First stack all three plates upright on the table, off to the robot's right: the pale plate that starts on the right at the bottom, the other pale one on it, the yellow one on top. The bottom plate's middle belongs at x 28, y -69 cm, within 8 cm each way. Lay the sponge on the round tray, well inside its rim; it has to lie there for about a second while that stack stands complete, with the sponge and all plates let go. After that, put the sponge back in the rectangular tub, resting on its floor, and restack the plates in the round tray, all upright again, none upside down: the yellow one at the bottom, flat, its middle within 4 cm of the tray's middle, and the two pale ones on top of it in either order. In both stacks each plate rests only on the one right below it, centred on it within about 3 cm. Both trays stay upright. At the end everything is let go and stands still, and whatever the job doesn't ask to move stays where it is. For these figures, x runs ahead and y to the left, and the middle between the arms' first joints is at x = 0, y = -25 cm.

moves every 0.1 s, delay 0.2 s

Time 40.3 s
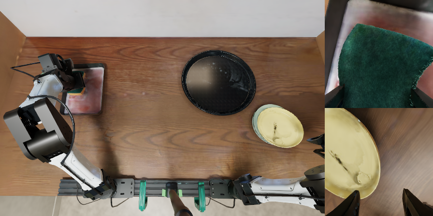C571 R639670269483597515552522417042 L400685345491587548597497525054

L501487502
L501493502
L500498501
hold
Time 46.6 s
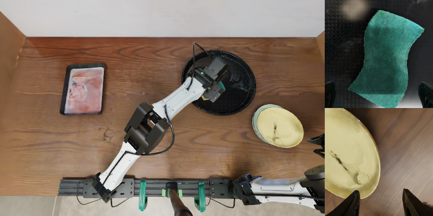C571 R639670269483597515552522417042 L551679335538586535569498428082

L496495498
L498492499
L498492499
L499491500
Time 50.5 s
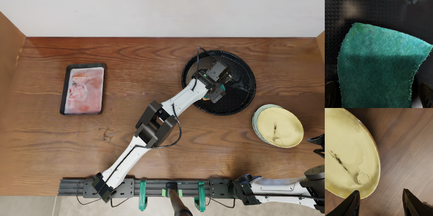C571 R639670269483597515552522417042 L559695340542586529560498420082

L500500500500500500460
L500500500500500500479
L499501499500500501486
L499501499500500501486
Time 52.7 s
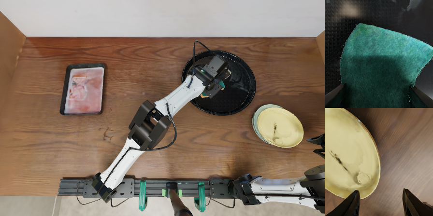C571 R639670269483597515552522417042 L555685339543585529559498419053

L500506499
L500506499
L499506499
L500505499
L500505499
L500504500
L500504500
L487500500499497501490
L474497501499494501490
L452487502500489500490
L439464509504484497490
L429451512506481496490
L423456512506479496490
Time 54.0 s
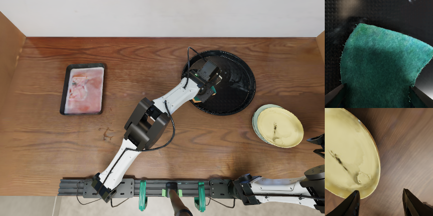C571 R639670269483597515552522417042 L543691336538589527564496423053

L422470509505478498490
L422480506503479499490
L422483505503479500490
L421482506504479499490
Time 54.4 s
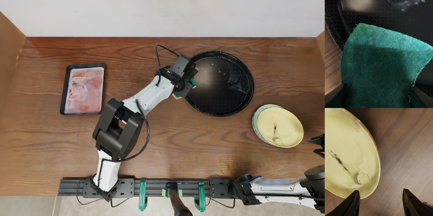C571 R639670269483597515552522417043 L517683337533587536578496438053

L421481507505479499490
L421481507505479500490
L422483506505480500490
L422484505505480500490
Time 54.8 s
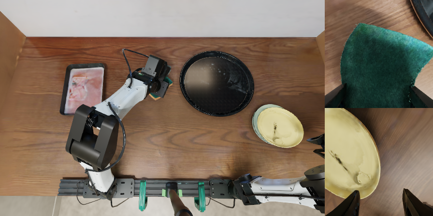C571 R639670269483597515552522417043 L494682338526588541588496453053

L421485505504481500490
L422485505504481501490
L423486504504482501490
L423487502504484501490
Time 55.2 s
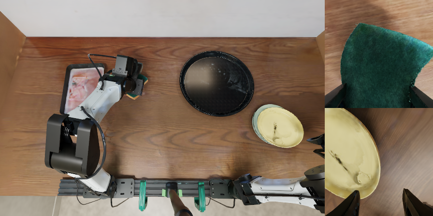C571 R639670269483597515552522417043 L467680339516587546597496475053

L423487502504484501490
L424486501504485501490
L426486502504485501490
L426486504504485501490
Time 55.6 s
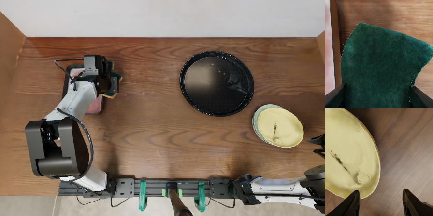C571 R639670269483597515552522417043 L436679339503587549600497499053

L437496508504488501490
L448508511503490501490
L471527509502495501490
L486535509
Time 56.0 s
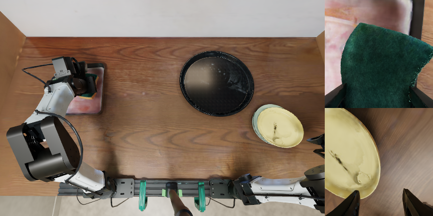C571 R639670269483597515552522417043 L414680337494587549599498517053

L496531506
L500531499
L500523500
L499517502
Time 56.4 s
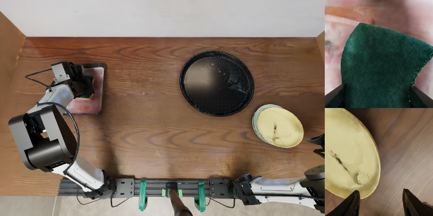C571 R639670269483597515552522417043 L411690340492586551598498518053

L500511502
L500508500
L500505500
L500505500
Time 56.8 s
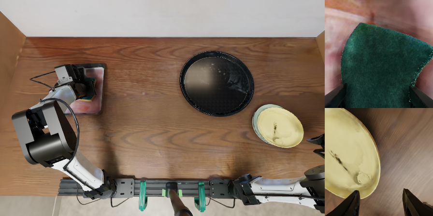C571 R639670269483597515552522417043 L411693340492586551598498518053

L500505500
L500505500
L500504499
L500503500
hold
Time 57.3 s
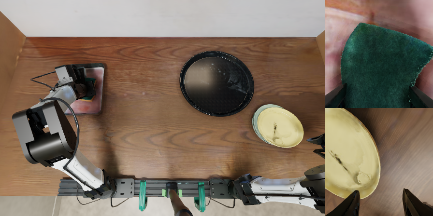C571 R639670269483597515552522417043 L411694340492586551598498518053

hold
R498510502 L500500500500500500530
R496520504499500499500 L500500500500500500530
R492530505 L500500500500500500518
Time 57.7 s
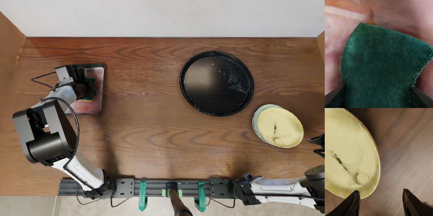C571 R639670270483597515552522417043 L411694341492586551598498518063

R488534505496500502500
R489530504496500502500 L501487492
R491526502497500502500 L503475485
R492523500497500501500 L506454470500500500510
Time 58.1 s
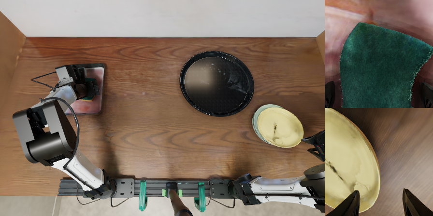C571 R638678272484598515552521417043 L411694340492586551598498518082

R493522500 L507431464504500501510
R493517500497500501500 L509423459507500502505
R494512498497500502500 L512429455507501502500
R495508498 L512449460504501502500
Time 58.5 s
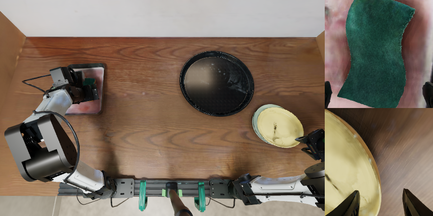C571 R637683273484598515551521417043 L414680327493587548598497519091

R496507498 L509462470503501501500
R496506498 L505478483
R496506498 L502488491
R496506499 L502493495
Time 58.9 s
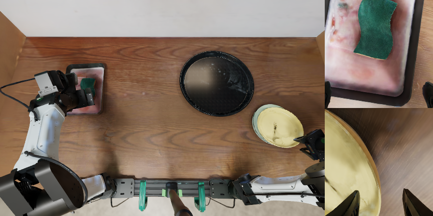C571 R637684272484598515551521417043 L417667317493586550598498518091

R497504499 L502494495
R499502499 L501494496
L501493496
L501494497
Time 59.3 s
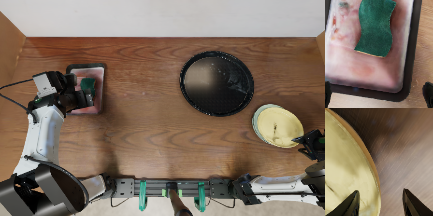C571 R636685272483598513551520417043 L417667316493586550598497518091

L501496498
L500498499
hold
hold
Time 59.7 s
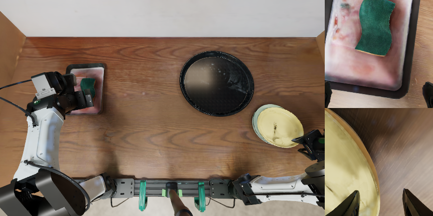C571 R636685272483598513551520416043 L417665315493586551598498517091

hold
hold
R500500500500500500460
R500500500500500500460
R500500500500500500480
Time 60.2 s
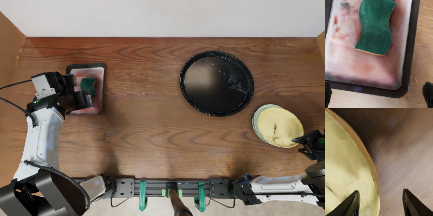C571 R636685272483598513551520416031 L417665315493586551598498517091

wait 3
R501498501
R503496502
R505491503
R507486504
R509474505
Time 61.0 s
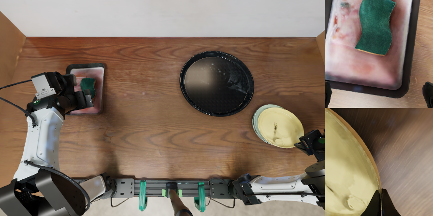C571 R636685272483598512551520416002 L417665315493586551598498518091

R511464507502500497498
R511461507503500496498
R509462507503500496498
R508470506503500496498
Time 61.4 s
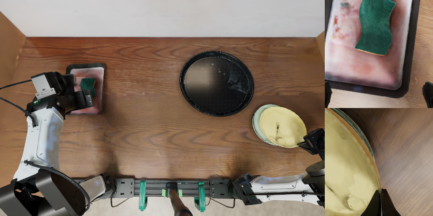C571 R636679272480597511551520416002 L417665315493586551598498518091

R508477506503500495498
R506483505503500495498
R505484504503500496498
R505484504503500496498
